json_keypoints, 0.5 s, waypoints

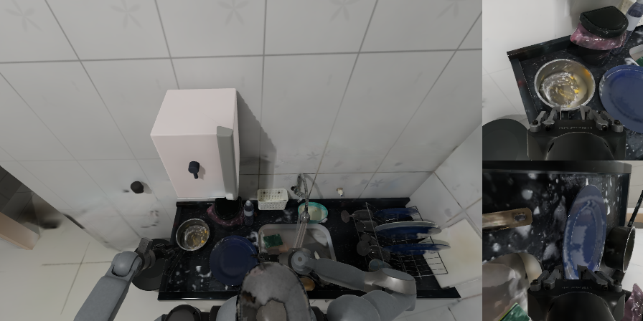R 349 16 37, 29 73 -62, 11 62 78, 27. L 353 404 176, 53 -33 -78, -42 -90 9, 35. Camera -67 41 1305, 65 3 -76, 1 -100 -3
{"right": {"points": [313.7, -70.9, 111.5, 346.4, 2.2, 19.2, 351.6, 30.8, 55.4]}, "left": {"points": [289.3, 443.2, 270.4, 341.0, 379.2, 178.8, 364.5, 429.0, 173.9]}}

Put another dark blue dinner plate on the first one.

{"right": {"points": [301.5, -98.9, 114.6, 333.5, -28.3, 20.1, 338.7, 1.3, 55.4]}, "left": {"points": [289.3, 443.5, 270.3, 340.8, 379.1, 178.7, 364.7, 429.6, 173.8]}}
